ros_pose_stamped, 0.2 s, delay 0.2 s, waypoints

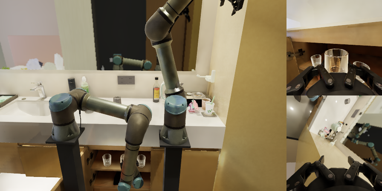R 276 -603 1254, 70 -11 -71, 63 55 54, 88. L 320 10 142, 92 36 -17, 36 -93 0, 76. Camera -884 -186 1156, 94 5 -35, 5 -100 0
right_pose: {position: {x: 0.2763, y: -0.6029, z: 1.2545}, orientation: {x: 0.454, y: 0.804, z: 0.133, w: 0.360}}
right_gripper: {position: 0.0876}
left_pose: {position: {x: 0.3198, y: 0.0098, z: 0.1424}, orientation: {x: -0.752, y: -0.141, z: -0.633, w: 0.119}}
left_gripper: {position: 0.0758}

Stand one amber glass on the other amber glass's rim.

right_pose: {position: {x: 0.2767, y: -0.6030, z: 1.2541}, orientation: {x: 0.457, y: 0.802, z: 0.134, w: 0.360}}
left_pose: {position: {x: 0.3442, y: 0.0212, z: 0.1424}, orientation: {x: -0.753, y: -0.136, z: -0.633, w: 0.118}}
left_gripper: {position: 0.0502}
